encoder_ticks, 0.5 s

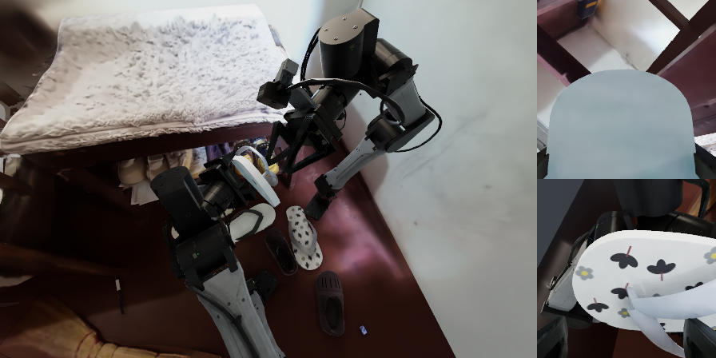R joints 57 63 104 -62 -27 34, 76 24 492, 7 94 -32, 70 -28 -66, 73. L joints -22 53 64 -37 52 -111, 183 15 374, 23 -94 -26, 69 -4 73, 71. Camera -21 189 750, 30 -42 -86, -79 -61 1
2693,2761,3226,1341,1741,2431,73,1802,2648,2779,1629,2634,788,71

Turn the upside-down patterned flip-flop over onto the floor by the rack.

2735,2779,3178,1387,1802,2465,72,1802,2648,2779,1629,2634,788,30
